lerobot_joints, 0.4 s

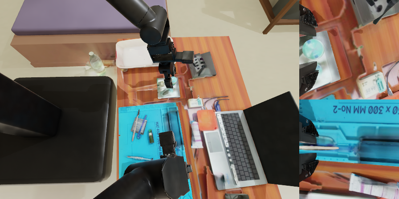R joints -44 -21 93 -45 2 20 20, 464 -232 31, 31 2 -95, 95 10 31, 19. L joints -39 12 -59 -30 50 30 2, 470 195 26, 33 -9 -94, -26 -97 0, 52. Camera 335 -202 714, 1 39 -92, 100 -3 0
{"right_j1.pos": -44.2, "right_j2.pos": -21.3, "right_j3.pos": 92.9, "right_j4.pos": -44.5, "right_j5.pos": 2.1, "right_j6.pos": 20.1, "right_j7.pos": 20.4, "right_grip.pos": 23, "left_j1.pos": -39.2, "left_j2.pos": 12.2, "left_j3.pos": -58.8, "left_j4.pos": -29.6, "left_j5.pos": 50.4, "left_j6.pos": 29.8, "left_j7.pos": 1.9, "left_grip.pos": 64}

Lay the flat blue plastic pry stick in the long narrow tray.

{"right_j1.pos": -45.2, "right_j2.pos": -27.4, "right_j3.pos": 92.2, "right_j4.pos": -59.5, "right_j5.pos": 1.2, "right_j6.pos": 29.3, "right_j7.pos": 22.3, "right_grip.pos": 24, "left_j1.pos": -35.5, "left_j2.pos": 21.7, "left_j3.pos": -56.4, "left_j4.pos": -50.5, "left_j5.pos": 55.9, "left_j6.pos": 38.4, "left_j7.pos": 11.0, "left_grip.pos": 65}
